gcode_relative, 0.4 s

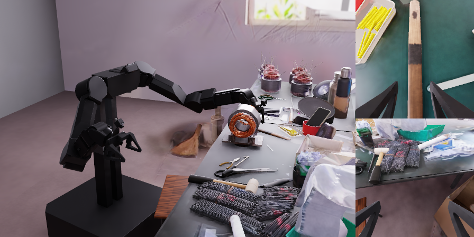R 609 -498 156, 93 3 -38, 4 -100 0, 99. L 793 368 47, 58 -7 -81, -23 -97 -8, 47. Base. Camera 1484 -1524 789, -51 79 -34, 84 54 0

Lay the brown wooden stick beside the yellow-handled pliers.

T2 G91 G1 X1.7 Y1.7 Z-3.1 A0.1 B-0.4 C0.1 S47.8
